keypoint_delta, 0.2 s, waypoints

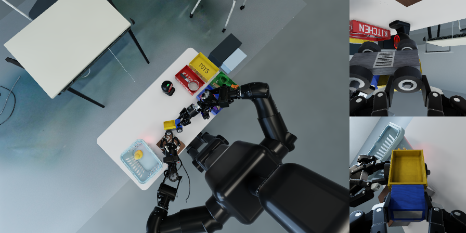R 23 831 38, -67 52 -53, -10 65 76, 47. L -42 835 -39, -13 34 93, -99 -2 -14, 41. Camera 1047, 0 100 10, 100 0 0

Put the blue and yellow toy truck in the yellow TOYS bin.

R500500499495529536504470467 L504504504537502505455498495
